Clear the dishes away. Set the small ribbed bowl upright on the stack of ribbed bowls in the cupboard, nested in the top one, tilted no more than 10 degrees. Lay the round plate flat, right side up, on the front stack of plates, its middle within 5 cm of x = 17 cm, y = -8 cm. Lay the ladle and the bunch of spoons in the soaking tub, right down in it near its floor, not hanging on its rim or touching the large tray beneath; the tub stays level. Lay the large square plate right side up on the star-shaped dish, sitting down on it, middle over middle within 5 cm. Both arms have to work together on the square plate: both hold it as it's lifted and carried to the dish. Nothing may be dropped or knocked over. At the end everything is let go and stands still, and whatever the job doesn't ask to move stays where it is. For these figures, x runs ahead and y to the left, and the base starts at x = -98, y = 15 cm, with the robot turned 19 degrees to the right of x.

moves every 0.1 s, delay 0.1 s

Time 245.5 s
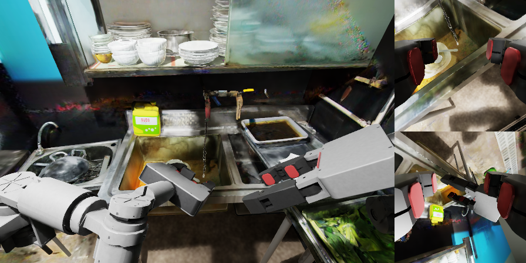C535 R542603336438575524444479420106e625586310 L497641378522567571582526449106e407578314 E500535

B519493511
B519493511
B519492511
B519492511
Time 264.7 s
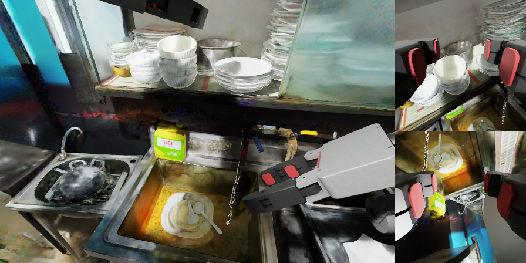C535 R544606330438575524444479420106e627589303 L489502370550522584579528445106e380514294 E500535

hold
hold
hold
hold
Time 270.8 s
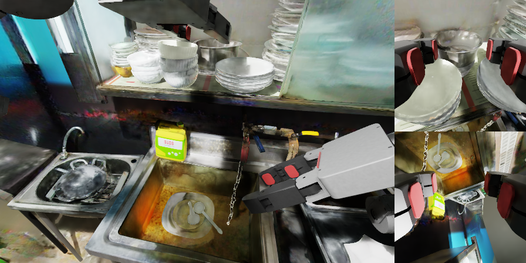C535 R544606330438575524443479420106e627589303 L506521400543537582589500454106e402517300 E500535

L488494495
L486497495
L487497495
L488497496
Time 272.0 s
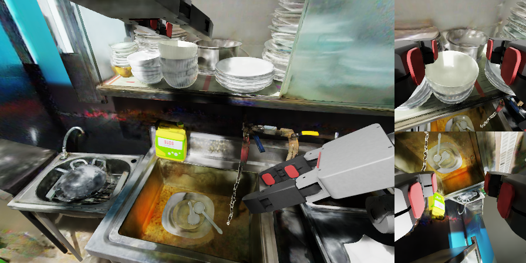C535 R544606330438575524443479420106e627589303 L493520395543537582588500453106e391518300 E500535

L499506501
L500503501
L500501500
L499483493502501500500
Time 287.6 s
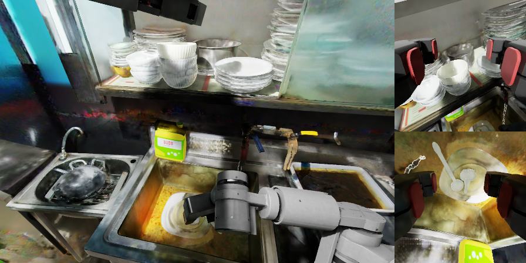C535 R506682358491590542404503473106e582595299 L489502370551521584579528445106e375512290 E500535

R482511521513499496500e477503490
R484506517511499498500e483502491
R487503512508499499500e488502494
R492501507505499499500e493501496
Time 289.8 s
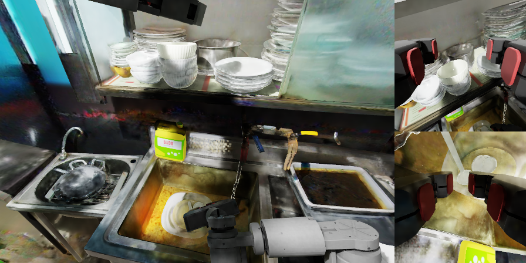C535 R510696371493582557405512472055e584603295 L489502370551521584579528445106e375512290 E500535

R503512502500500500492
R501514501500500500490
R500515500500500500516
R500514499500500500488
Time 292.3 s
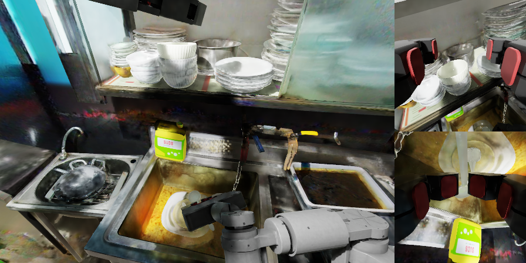C535 R505671363484579559407508463002e588598299 L489502370551521584579528445106e375512290 E500535

R493449488502496503498
R492449486502495502498
R492449487502495502498
R496471492501497501498e492498499
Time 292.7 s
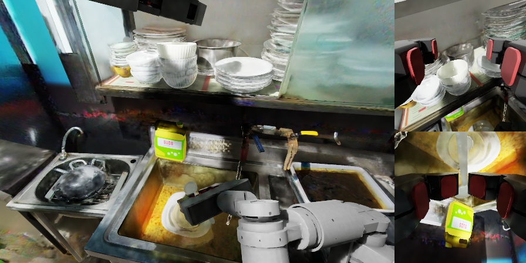C535 R501648357476577559410506457002e587595301 L489502370551521584579528445106e375512290 E500535

R499491498e495505496
hold
hold
hold
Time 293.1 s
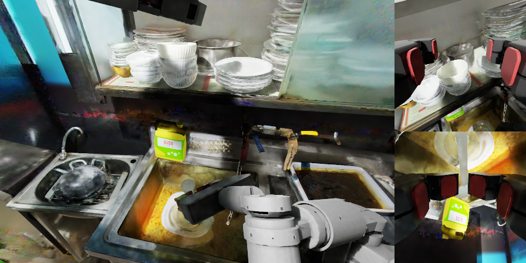C535 R500645355475577559411506455002e585595301 L489502370551521584579528445106e375512290 E500535

hold
R502501499499500500498e502501500
R508505496496500501498e505503500
R516509492493501501498e511506500
R523512487489501501498e514508499
R528513482486499501498e519510498
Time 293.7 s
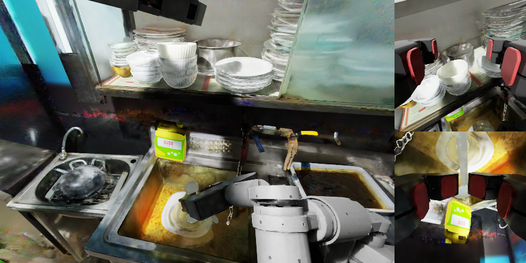C535 R506648353475582552410500456002e590597300 L489502370551521584579528445106e375512290 E500535

R532512477485498502498e524512497
R534510473484497504498e528514495
R535506469484496506498e531516493
R535501466484495508498e533517491
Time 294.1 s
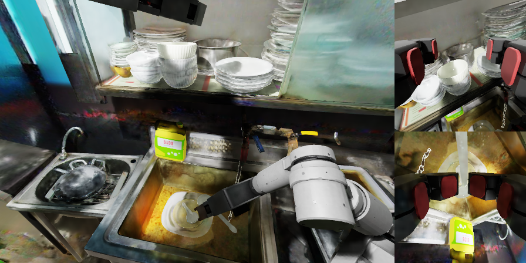C535 R520652342468590531413485453002e600602298 L489502370551521584579528445106e375512290 E500535

R535496465486493509498e534517488
R536490465489492510498e534517486
R536485466492491511498e533516483
R535482468495491512498e532516481
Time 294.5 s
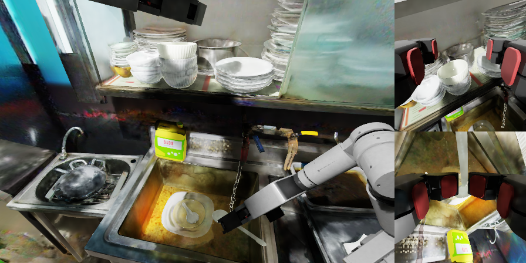C535 R535648328453587512422465448002e614609293 L489502370551521584579528445106e375512290 E500535

R535480471498491512498e531515480
R535480473501492511498e529513479
R534480476504492510498e526512479
R532482478505493509498e523510480
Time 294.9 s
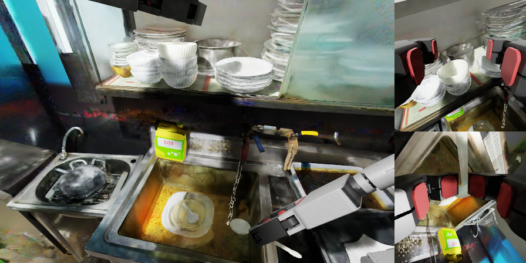C535 R549639316438578505436454438002e626614285 L489502370551521584579528445106e375512290 E500535

R529484481506494507498e519508482
R525487484507495506498e516507484
R521491487506496504498e513506486
R516494490505497502498e509503490
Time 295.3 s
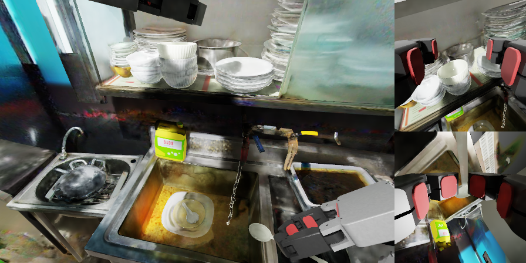C535 R560634310431572507445455430002e633617279 L489502370551521584579528445106e375512290 E500535

R509496495503498501498e505502494
R503499498e502501497
hold
hold
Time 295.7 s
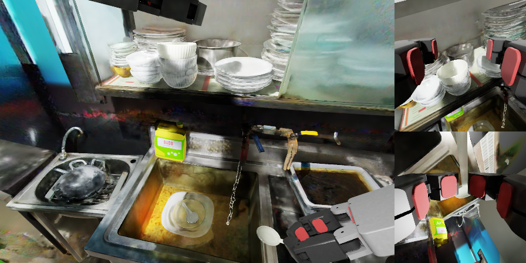C535 R562634308431572508447456428002e636617277 L489502370551521584579528445106e375512290 E500535

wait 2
R501499504501501500498e503500498
R504497515503501500498e510496497
R509496531507501499498e520491495
R517497547510502497498e528486492
R527500562513504494498e534481490
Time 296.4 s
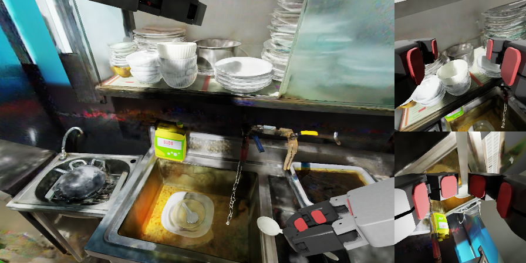C535 R565632317431571514446462425002e641615275 L489502370551521584579528445106e375512290 E500535

R540503573516505491498e537477487
R555506580518505488498e537475484
R570508581518506484498e535473483
R581509576518505482498e532473482
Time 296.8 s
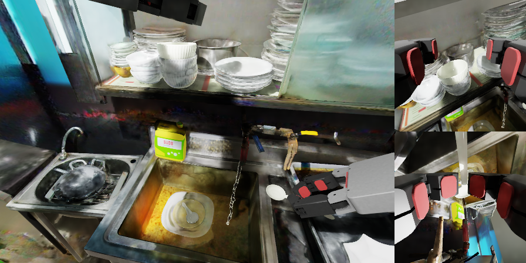C535 R587635351446575538437493423002e656605268 L489502370551521584579528445106e375512290 E500535

R586507567517504481498e527475481
R581505553514503481498e522478483
R566503537510502484498e516483487
R541501521506502491498e509490492
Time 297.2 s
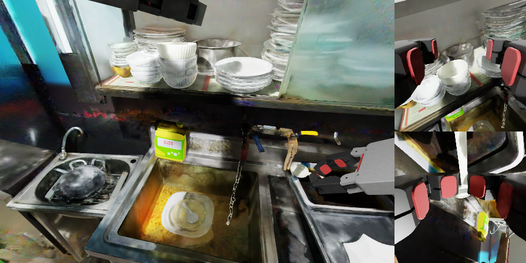C535 R619637374468577555436526427002e666596262 L489502370551521584579528445106e375512290 E500535

R516500508502501497498e503496497
R503500501
hold
hold
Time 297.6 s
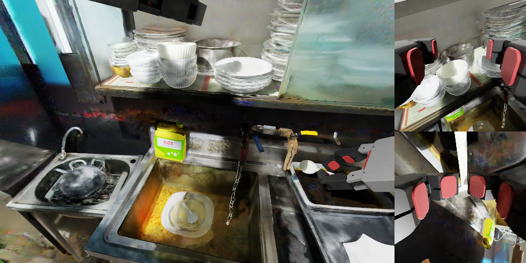C535 R624637376471577557436529429002e667595260 L489502370551521584579528445106e375512290 E500535

hold
R500506501
R500512501
R500515500
R500515501
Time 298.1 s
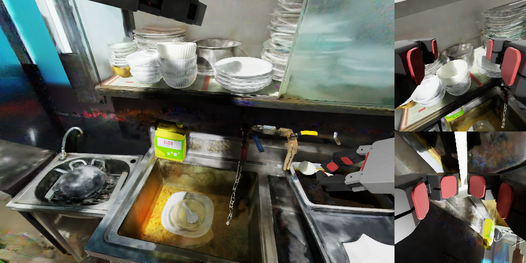C535 R623640376471577557436529428002e667596259 L489502370551521584579528445106e375512290 E500535

R500514502
R500514501
R501511500
R500512500
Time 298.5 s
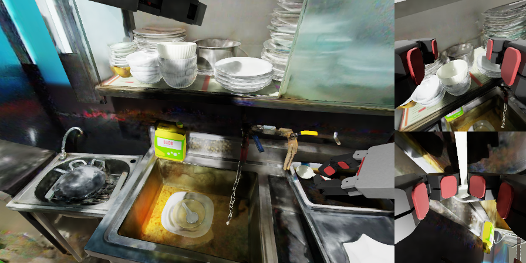C535 R623646377471577557436529428002e667598257 L489502370551521584579528445106e375512290 E500535

R500513501
R500515501
R500515501
R500515501
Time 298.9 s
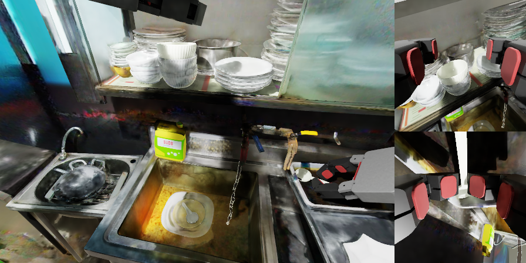C535 R624652377471577557436529429002e666600255 L489502370551521584579528445106e375512290 E500535

R500514501
R500511501
R501503498500500499522
R502496495500500499522
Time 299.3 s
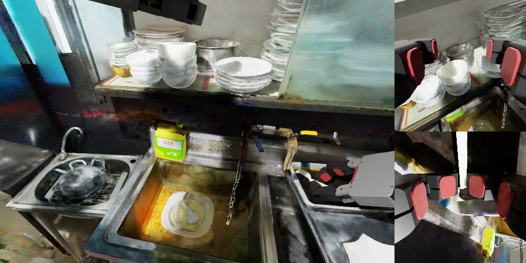C535 R624655377471577557436529429003e666601254 L489502370551521584579528445106e375512290 E500535

R502488496500500500537
R502484497500500500511
R500471492500500500534
R499460486500500500528
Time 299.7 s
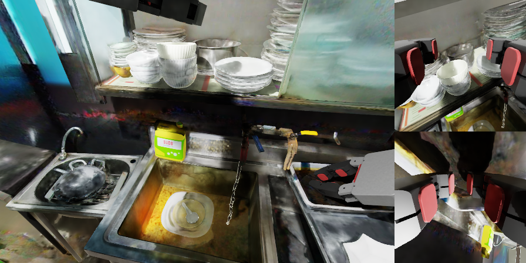C535 R623649375471577557437529428064e667599254 L489502370551521584579528445106e375512290 E500535

R495456475498506505540
R491458466495512509533
R487462462494514510513
R484463461495514510500
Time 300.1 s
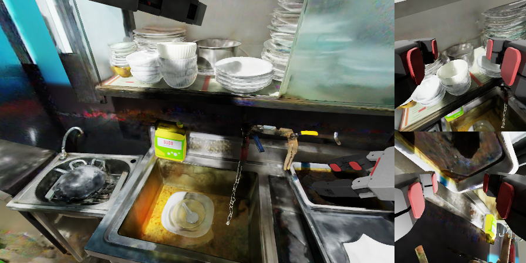C535 R621633364471577557427520435106e670594254 L489502370551521584579528445106e375512290 E500535

R491479477497508506500
R499494494
R501500499
hold
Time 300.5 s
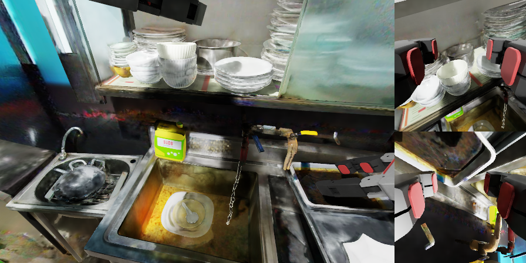C535 R618625357471577557419512442106e672591254 L489502370551521584579528445106e375512290 E500535

hold
R495502499499500501500e498503502
R481505497498500505500e493509509
R463509494495500510500e486518516
R445513489492500513500e478525524
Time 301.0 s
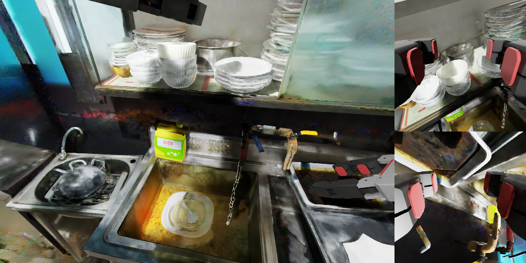C535 R610627356466576555419505442106e668595258 L489502370551521584579528445106e375512290 E500535

R432514483489500516500e469530529
R423512477487500518500e460534531
R417510471485499519500e453535530
R415506466484499519500e446534527
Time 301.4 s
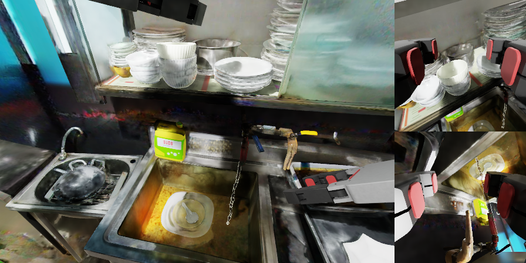C535 R579632347446574540421473444106e653607269 L489502370551521584579528445106e375512290 E500535

R417502461482499519500e442532523
R422499458482498517500e440527518
R429496457482498515500e441522513
R439494459484498512500e446517509
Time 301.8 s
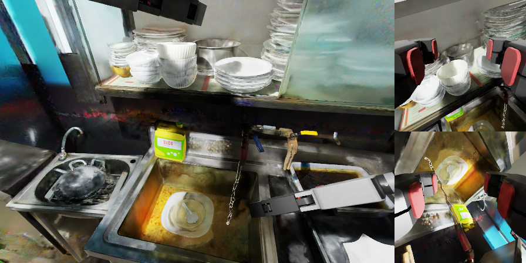C535 R547632330428566521433441455106e630619277 L489502370551521584579528445106e375512290 E500535

R451493464486498510500e454512505
R465493473490498507500e465508502
R479495483494499504500e479504501
R492498493e492502500
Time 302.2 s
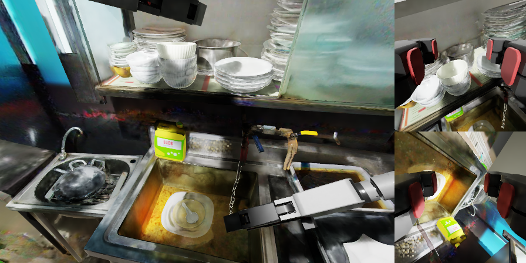C535 R531629318421561509441428463106e615623279 L489502370551521584579528445106e375512290 E500535

hold
hold
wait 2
R498500501e500499501
R493501503499499500500e499498503
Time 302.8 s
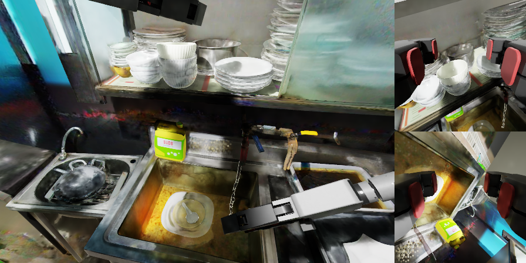C535 R531629318421560509441428463106e614623279 L489502370551521584579528445106e375512290 E500535

R485501505498499499500e498496506
R478502506498499498500e497494508
R471504509498499498500e495492510
R466509511498499497500e493491511
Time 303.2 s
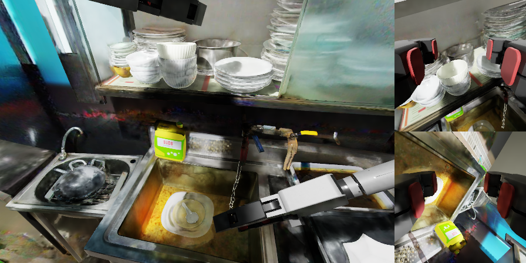C535 R523631320422563506440429465106e612620282 L489502370551521584579528445106e375512290 E500535

R462513513498499495500e492489513
R459519515498500494500e491486515
R459525518499500493500e490486515
R460531520501501492500e488485515
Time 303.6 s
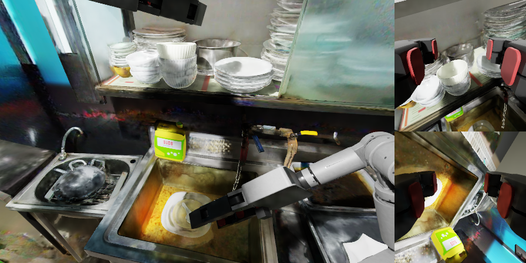C535 R506639326428569503434433466106e609615288 L489502370551521584579528445106e375512290 E500535

R462537523503501490500e487484515
R465543525505501489500e486483515
R470546530508502489500e486483514
R476548534510502488500e485483512
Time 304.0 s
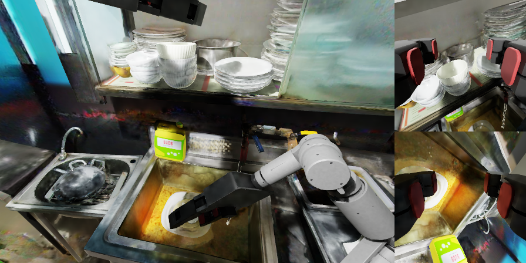C535 R493654335438578508425444464106e604610293 L489502370551521584579528445106e375512290 E500535

R483547537511501488500e483483512
R488544540513500488500e484484510
R493540542514499489500e485485509
R497535543515498490500e486486507
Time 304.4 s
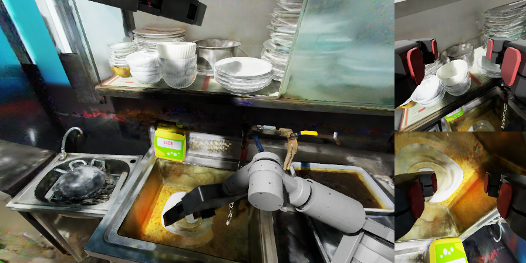C535 R486676353454585525416467456106e597602298 L489502370551521584579528445106e375512290 E500535

R501529542515498490500e487487506
R502523540515497491500e487488505
R502517537514496492500e489490504
R503513532511497493500e490492503
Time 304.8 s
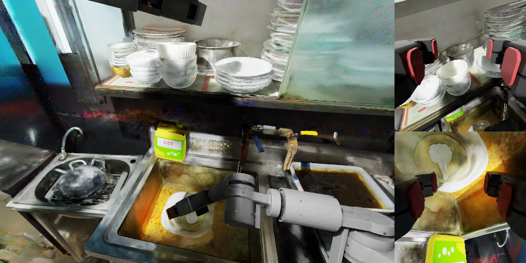C535 R487687370464584541415489448106e591597300 L489502370551521584579528445106e375512290 E500535

R502508526509497495500e492493502
R501504519507497497500e495496502
R501502511504498498500e497498501
R501501504e498499500
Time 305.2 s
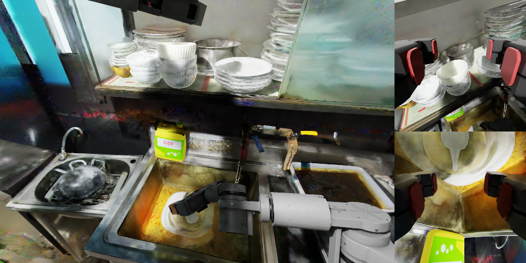C535 R487689377467581548417498444106e589595301 L489502370551521584579528445106e375512290 E500535

hold
hold
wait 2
R499506502500501500474
R499512504500501500474
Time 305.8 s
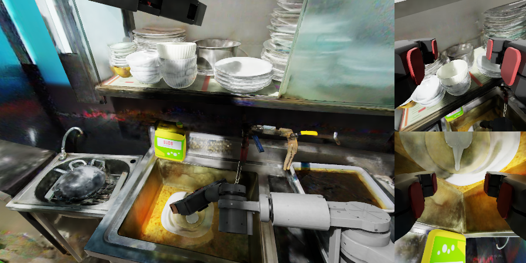C535 R488689379467581549417500445066e588596301 L489502370551521584579528445106e375512290 E500535

R500514504500500500512
R500514503e496512492
R500514503e495513491
R499514502
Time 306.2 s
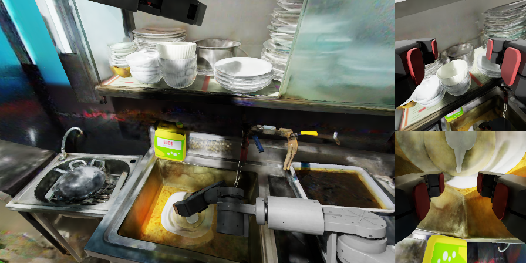C535 R488696380468581549417500445084e586598299 L489502370551521584579528445106e375512290 E500535

R499513503
R499513504
R500509502
R500509500500500500477
